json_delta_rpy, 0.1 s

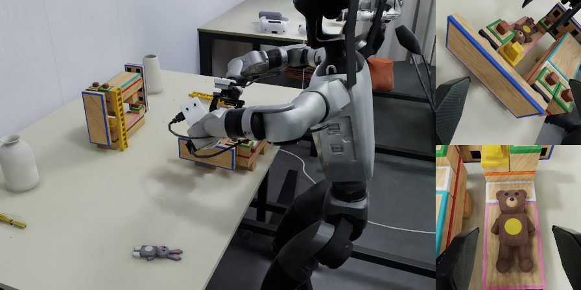R 304 -40 92, 4 77 -64, 100 -7 -3, 58. L 268 137 140, 27 -82 -50, -74 -51 44, 81. Camera -87 1000 638, 31 -81 -49, -93 -36 0

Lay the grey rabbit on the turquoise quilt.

{"right": {"grip": 0.72}, "left": {"position": {"x": 5.8, "y": 13.7, "z": -5.8}, "rotation": {"roll": 1.9, "pitch": -1.3, "yaw": 2.6}}}
